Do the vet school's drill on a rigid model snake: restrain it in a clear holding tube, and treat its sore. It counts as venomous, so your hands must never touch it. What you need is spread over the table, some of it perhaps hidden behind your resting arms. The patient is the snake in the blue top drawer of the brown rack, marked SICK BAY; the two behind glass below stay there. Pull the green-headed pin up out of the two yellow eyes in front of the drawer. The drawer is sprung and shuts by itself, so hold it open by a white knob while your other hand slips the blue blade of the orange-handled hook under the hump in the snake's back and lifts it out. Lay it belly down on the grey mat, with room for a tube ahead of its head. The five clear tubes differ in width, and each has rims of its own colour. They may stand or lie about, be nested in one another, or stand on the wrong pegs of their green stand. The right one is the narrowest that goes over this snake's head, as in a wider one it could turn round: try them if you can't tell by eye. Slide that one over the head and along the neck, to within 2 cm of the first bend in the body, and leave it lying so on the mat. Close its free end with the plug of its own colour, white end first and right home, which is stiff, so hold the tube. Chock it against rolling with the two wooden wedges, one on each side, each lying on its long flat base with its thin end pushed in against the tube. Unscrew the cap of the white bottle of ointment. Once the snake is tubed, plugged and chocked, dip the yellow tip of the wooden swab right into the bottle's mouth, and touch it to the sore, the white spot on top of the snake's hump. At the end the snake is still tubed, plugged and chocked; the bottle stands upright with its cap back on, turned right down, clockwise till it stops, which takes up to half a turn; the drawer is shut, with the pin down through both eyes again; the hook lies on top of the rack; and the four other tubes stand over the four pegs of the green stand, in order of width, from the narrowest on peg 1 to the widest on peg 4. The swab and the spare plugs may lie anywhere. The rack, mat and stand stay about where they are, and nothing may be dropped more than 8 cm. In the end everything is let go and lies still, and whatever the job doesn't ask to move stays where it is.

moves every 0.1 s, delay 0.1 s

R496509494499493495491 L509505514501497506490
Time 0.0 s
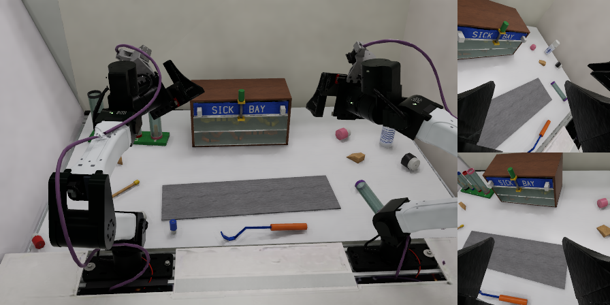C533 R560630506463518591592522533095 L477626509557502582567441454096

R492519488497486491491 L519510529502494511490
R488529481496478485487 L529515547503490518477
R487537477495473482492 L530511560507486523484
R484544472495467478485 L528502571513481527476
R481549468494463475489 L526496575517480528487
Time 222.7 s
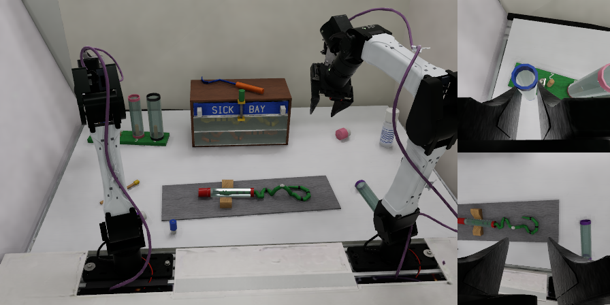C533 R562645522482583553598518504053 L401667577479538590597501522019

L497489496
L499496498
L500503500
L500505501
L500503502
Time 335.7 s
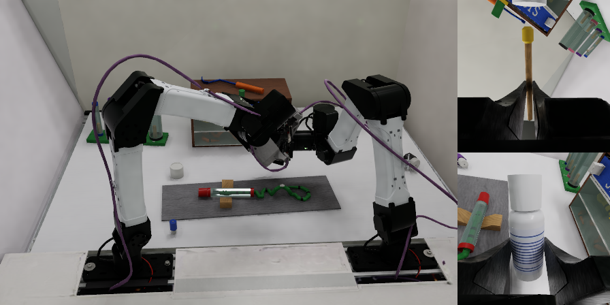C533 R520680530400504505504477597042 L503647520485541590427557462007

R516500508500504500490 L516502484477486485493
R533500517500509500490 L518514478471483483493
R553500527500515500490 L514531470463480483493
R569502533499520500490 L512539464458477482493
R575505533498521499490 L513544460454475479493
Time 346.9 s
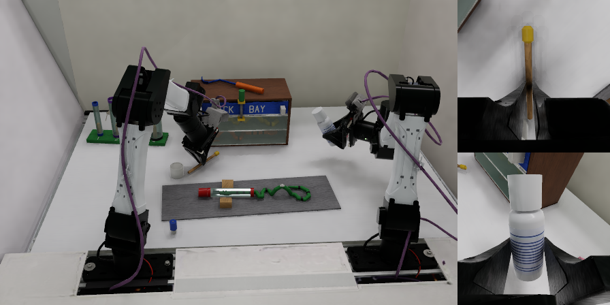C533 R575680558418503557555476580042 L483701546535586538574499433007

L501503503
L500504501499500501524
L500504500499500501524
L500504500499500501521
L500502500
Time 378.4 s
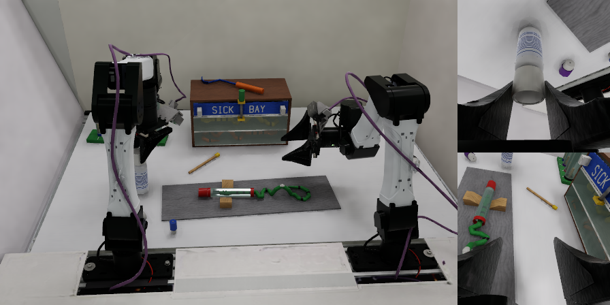C533 R538677529400504505504477597071 L441678514498600495576498434039

L500503507503500500524
L500503506502500500524
L500503505502500500523
L501502503
L501502502
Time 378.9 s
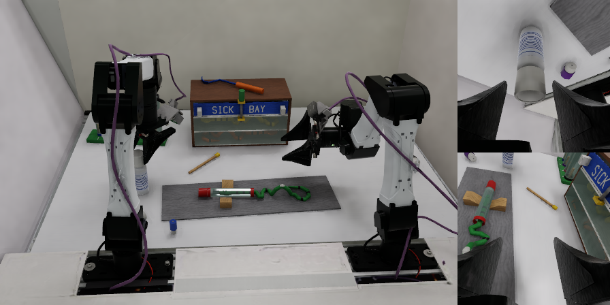C533 R538677529400504505504477597071 L441678516498600497576500434062

hold
hold
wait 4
L501491500
L501481500
L501471500
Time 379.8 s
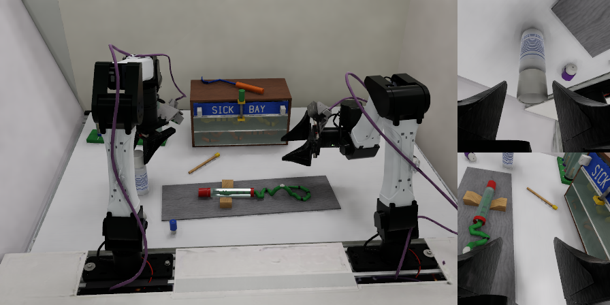C533 R538677529400504505504477597071 L441678516498600498576500434061

L501462501
L501460498
L501461495
L501473492496500500500
L501483492496500500500
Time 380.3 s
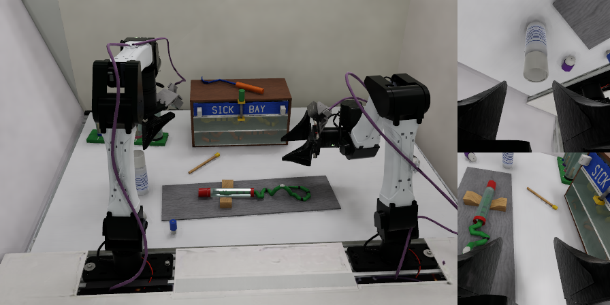C533 R538677529400504505504477597071 L441667518498600501576502434061

L501492492496500500500
L501494494
L501494497
L501493498
L501494499
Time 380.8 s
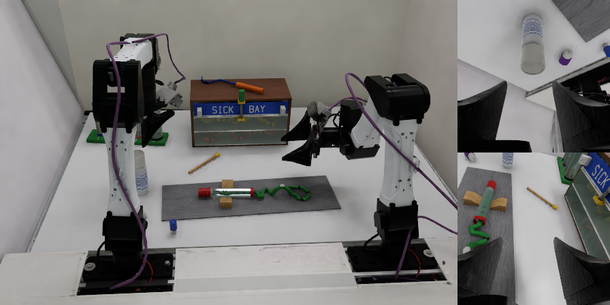C533 R538677529400504505504477597071 L441665517498600497576500434061

L501495500
L501498500
hold
hold
hold
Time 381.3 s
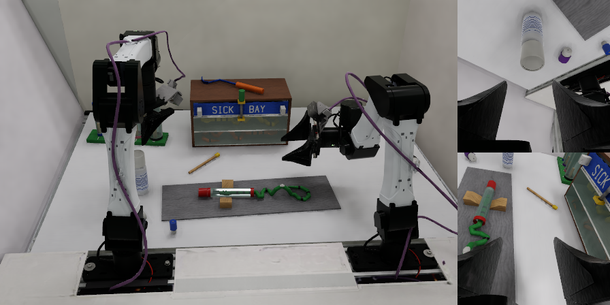C533 R538677529400504505504477597071 L441663516498600497576500434061

hold
hold
hold
hold
hold
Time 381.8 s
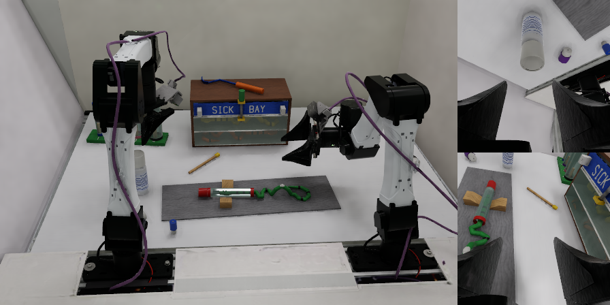C533 R538677529400504505504477597071 L441663516498600497576500434061

hold
hold
hold
hold
hold
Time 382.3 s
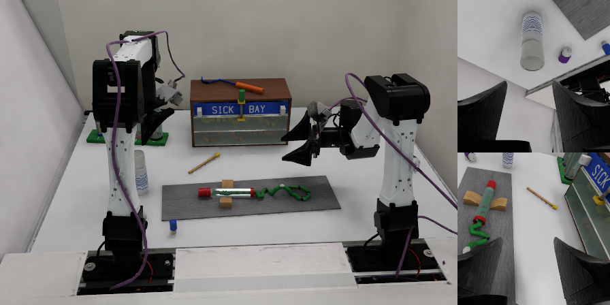C533 R538677529400504505504477597071 L441663516498600497576500434062

done
